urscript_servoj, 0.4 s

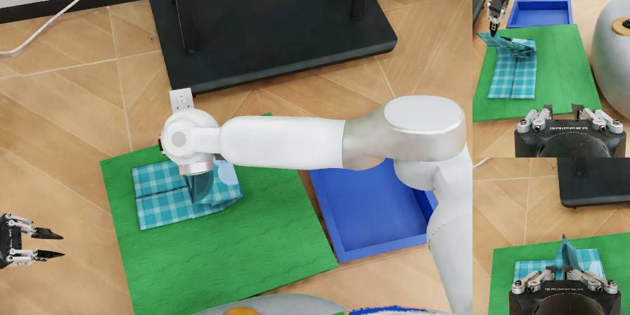R joints 4 77 -66 74 127 -12 59, 612 37 276, 49 5 -87, -1 -100 -7, 12. L joints 19 -19 33 -83 -29 -4 70, 413 296 332, 0 -64 -77, -100 0 0, 31. Camera 65 40 1208, 46 -11 -88, -24 -97 0
servoj([0.0690, 1.3409, -1.1581, 1.2849, 2.2145, -0.2026, 1.0355]) # right
rq_move(225) # right
servoj([0.3329, -0.3233, 0.5741, -1.4430, -0.5000, -0.0759, 1.2290]) # left
rq_move(176) # left

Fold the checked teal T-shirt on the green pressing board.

servoj([-0.0092, 1.4694, -1.1497, 1.1156, 2.1525, -0.1831, 0.9552]) # right
rq_move(255) # right
